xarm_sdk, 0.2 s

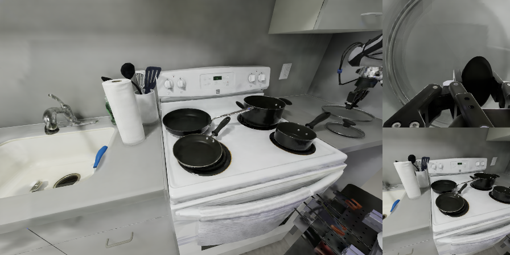R 385 -614 71, 0 2 -100, 18 98 2, 36. Camera 190 575 404, 75 -40 -53, -48 -88 -2
arm.set_servo_cartesian([385.4, -614.1, 70.8, 178.9, -0.5, 169.5])
arm.set_gripper_position(341)

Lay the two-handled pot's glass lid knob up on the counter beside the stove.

arm.set_servo_cartesian([390.2, -625.7, 47.6, 179.9, 0.4, 169.8])
arm.set_gripper_position(0)
